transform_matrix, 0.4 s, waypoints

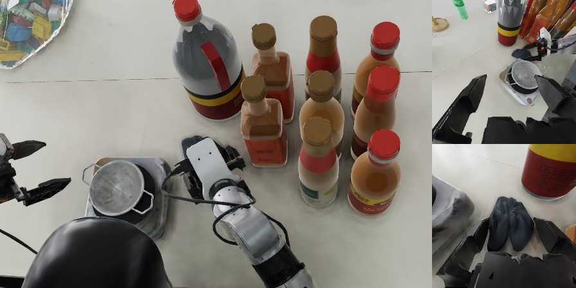R 311 41 14, 70 48 -54, 57 -82 1, 73. L 235 249 168, 59 -58 -56, -67 -74 7, 81. Camera 8 -181 840, 37 23 -90, 13 -97 -19
right matrix: 0.438 0.566 0.698 0.311 0.308 -0.824 0.476 0.041 0.845 0.006 -0.535 0.014; gripper: 0.073
left matrix: 0.456 -0.671 0.585 0.235 -0.337 -0.738 -0.584 0.249 0.824 0.069 -0.562 0.168; gripper: 0.081

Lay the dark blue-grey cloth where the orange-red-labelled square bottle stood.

right matrix: 0.308 0.834 0.457 0.227 0.474 -0.551 0.687 0.021 0.825 0.005 -0.566 0.008; gripper: 0.050
left matrix: 0.456 -0.671 0.585 0.235 -0.337 -0.738 -0.585 0.249 0.824 0.069 -0.562 0.168; gripper: 0.082
